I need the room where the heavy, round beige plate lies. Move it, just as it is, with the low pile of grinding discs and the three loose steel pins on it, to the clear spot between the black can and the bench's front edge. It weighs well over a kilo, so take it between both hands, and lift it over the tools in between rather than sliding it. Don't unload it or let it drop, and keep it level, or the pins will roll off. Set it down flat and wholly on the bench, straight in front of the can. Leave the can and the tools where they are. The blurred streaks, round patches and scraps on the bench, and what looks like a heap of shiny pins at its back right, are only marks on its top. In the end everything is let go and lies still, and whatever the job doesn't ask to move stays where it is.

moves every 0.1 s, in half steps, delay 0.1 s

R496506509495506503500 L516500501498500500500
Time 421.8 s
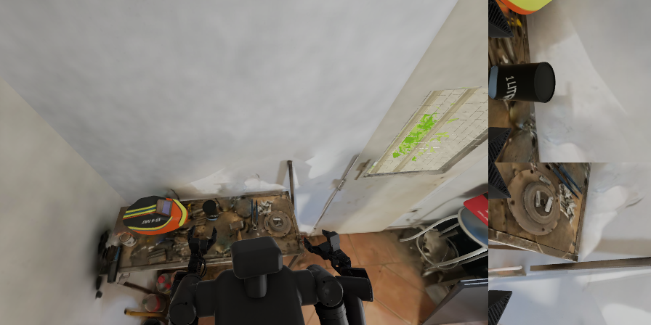C551 R580780345473557578594500533103e580740212 L435781360505528596600503494103e433756212

R490510521491514506500 L532502504496502497500
R479512539484522509500e535566565 L562500507495504495500e470508517
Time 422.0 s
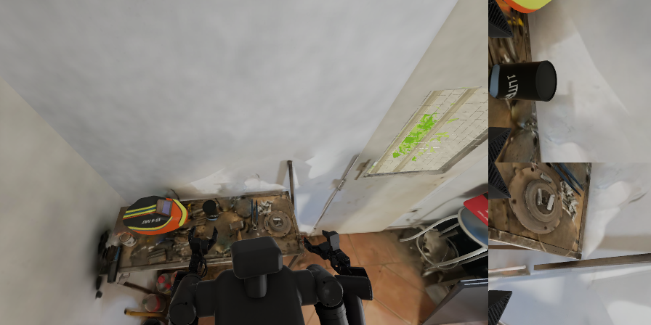C551 R580782346476560576596503527103e581744215 L438782360505529595600502494103e432756213

R474514550479530512500e524606614 L577500510491502492500e467514526
R474516562477534512500 L605500513489508492500
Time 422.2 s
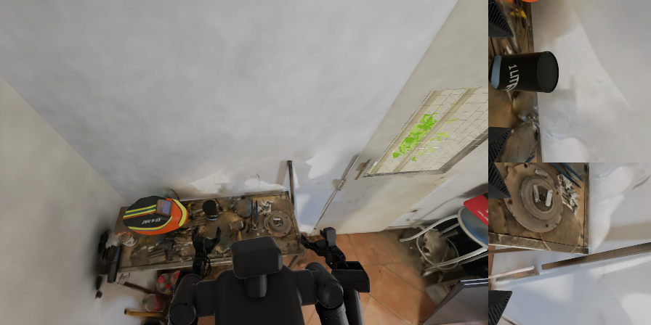C551 R578787349482567572598510515103e582754226 L445783360506533594600500494103e430758215

R476510575477540516500 L615496515490508490500
R474494562489526514500e519556630 L573492513495504493500
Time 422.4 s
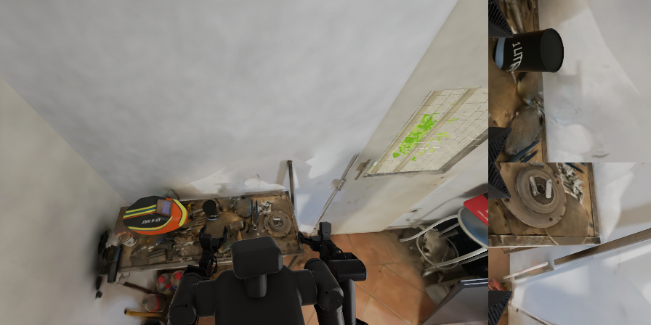C551 R575788354487570570599515504103e581763239 L456784361509538592600497491103e431761219

R485514550475536516500e565514599 L571490513496504491500e498528542
R482528554464548520500e581500598 L591504513489504492500e508538558
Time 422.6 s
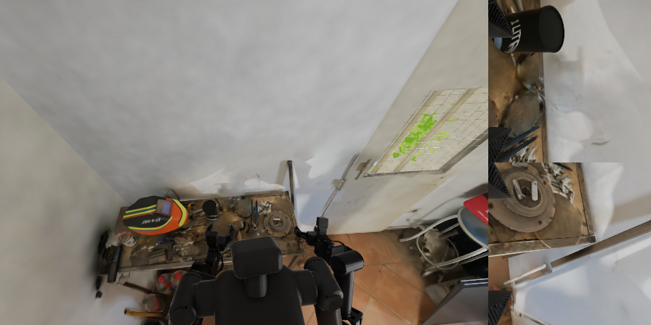C551 R574788358489572569598517497103e583767247 L462784362510540591599493492103e432764223

R478544555453560526500e578496606 L619500516488508490500
R475562546440566530500e562500617 L620498520486508485500
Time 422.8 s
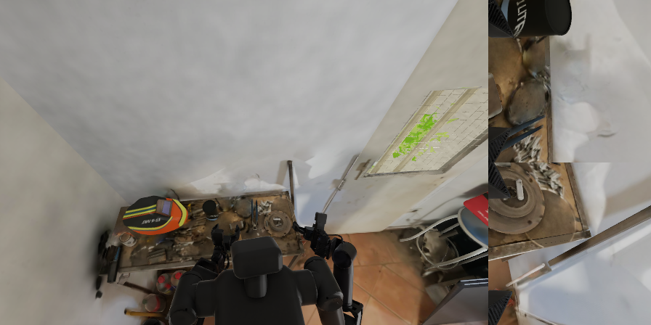C551 R572788365494574567596523484103e588767253 L473786363514544589599490489103e435768229

R473576534433566530500e564490618 L618500520484508485500e557540578
R471576525436562529500e601454614 L614502521484506485500e556532580
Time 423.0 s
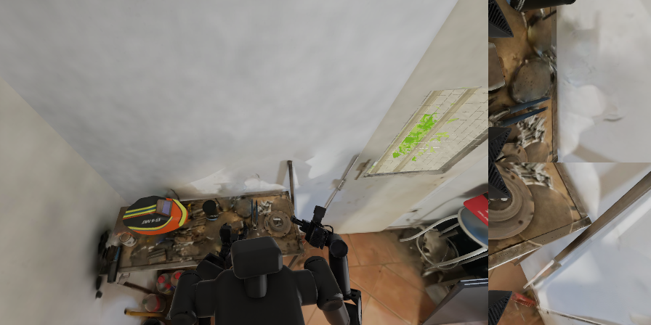C551 R571793369498584554586528458103e594766262 L486787364519550585598484488103e441772236

R474562522447554523500e620422612 L612504521484508485500
R484554519452552518500e609410614 L614508519483508485500
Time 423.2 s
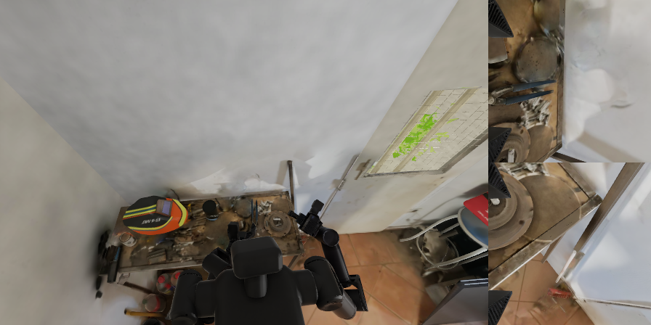C551 R568798371497592539575528440103e603761272 L497789365524554581597478486103e447774243

R493550517454552518500e578416616 L614512519477508482500
R499544518458550517500e546432606 L614516519475510481500e497516613
